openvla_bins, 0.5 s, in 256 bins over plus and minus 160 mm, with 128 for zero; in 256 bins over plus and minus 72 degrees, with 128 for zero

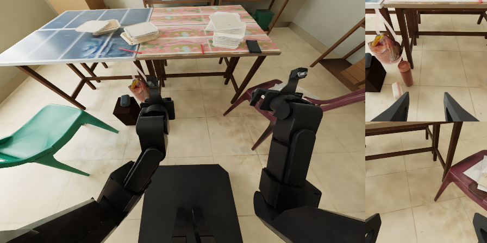R 343 -110 419, 17 -53 83, 98 16 -11, 99. L -81 -81 396, -5 -57 82, 100 -5 2, 37. Base. Camera 405, -1 -48 -88

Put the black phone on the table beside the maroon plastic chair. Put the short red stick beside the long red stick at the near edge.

128 128 128 128 128 128 253 128 128 128 128 128 128 94 148 124 127
